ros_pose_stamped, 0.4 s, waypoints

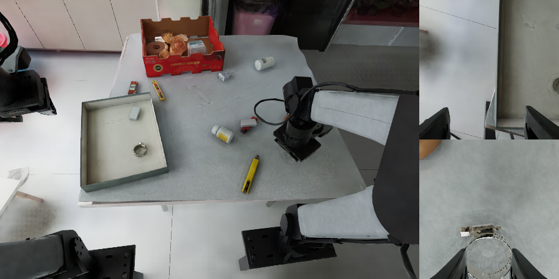R 231 -310 40, 13 -30 -95, -90 -44 2, 35. L 273 293 209, 32 7 -94, 22 -98 0, 59. Camera -60 -1 556, 56 -12 -82, -13 -99 6
right_pose: {position: {x: 0.2311, y: -0.3102, z: 0.0401}, orientation: {x: 0.839, y: -0.518, z: 0.135, w: 0.094}}
right_gripper: {position: 0.0350}
left_pose: {position: {x: 0.2731, y: 0.2928, z: 0.2090}, orientation: {x: -0.980, y: -0.109, z: -0.166, w: 0.018}}
left_gripper: {position: 0.0592}

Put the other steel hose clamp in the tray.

right_pose: {position: {x: 0.2754, y: -0.1956, z: 0.0959}, orientation: {x: 0.929, y: -0.322, z: 0.175, w: 0.048}}
right_gripper: {position: 0.0236}
left_pose: {position: {x: 0.2730, y: 0.2929, z: 0.2094}, orientation: {x: -0.980, y: -0.110, z: -0.165, w: 0.017}}
